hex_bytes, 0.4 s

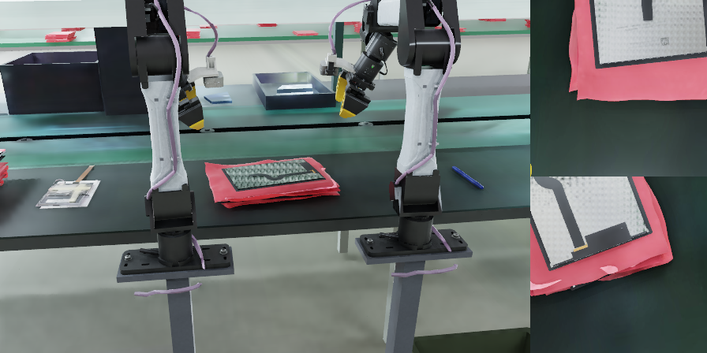R 187 318 1177, -47 87 14, 3 -14 99, 94. L -161 321 1100, 39 89 23, 24 14 -96, 93. Camera 522, 0 40 92, 100 0 0

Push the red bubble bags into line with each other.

77479B8FD87A8DC7E87447928748F97B69177DB739
